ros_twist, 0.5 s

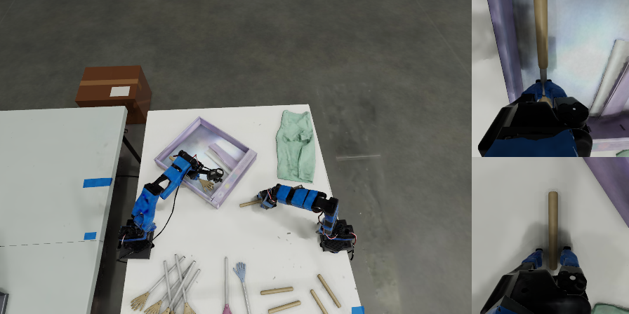R 128 -97 14, 9 18 -98, 96 23 13, 32. L 224 150 46, 4 -4 -100, 80 -59 6, 8. Camera -162 14 911, 47 -1 -88, 0 -100 1

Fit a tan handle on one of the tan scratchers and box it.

right_twist: {linear: {x: 0.015, y: 0.009, z: 0.009}, angular: {x: 0.03, y: -0.02, z: -0.02}}
right_gripper: {position: 0.000}
left_twist: {linear: {x: -0.003, y: 0.004, z: -0.051}, angular: {x: 0.01, y: 0.01, z: 0.00}}
left_gripper: {position: 0.023}
